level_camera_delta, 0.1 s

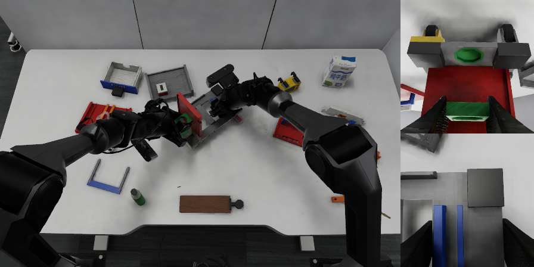R 63 804 482, -31 87 38, 78 0 63, 57. L -51 744 387, 54 71 45, -64 0 77, 32. Camera 840, 0 90 43, 100 0 0

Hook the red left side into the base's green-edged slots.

R500500500500500500459 L501499496500500500468
